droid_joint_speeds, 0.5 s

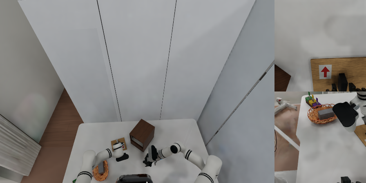R joints 37 77 -134 -89 99 51 -61, 295 -69 132, 1 62 -79, 100 -2 0, 0. L joints -64 -106 152 51 141 54 275, 484 150 35, 47 12 -87, -25 97 0, 29. Camera -48 -35 1271, 69 -1 -72, -4 -100 -3

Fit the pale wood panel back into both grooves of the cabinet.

[0.00, 0.00, 0.00, 0.00, 0.00, 0.00, 0.00, 1.00, 0.00, -0.07, 0.00, -0.19, -0.02, -0.12, 0.09, 1.00]
